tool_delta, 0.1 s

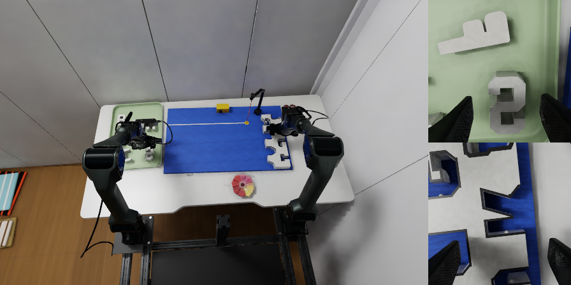R 320 993 591, 2 95 32, 100 0 -6, 79. L -310 991 512, -1 98 18, 100 0 6, 56. Camera 1057, 0 88 47, 100 0 0

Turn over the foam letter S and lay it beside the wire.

R505497487501501499501 L500500500500500500501
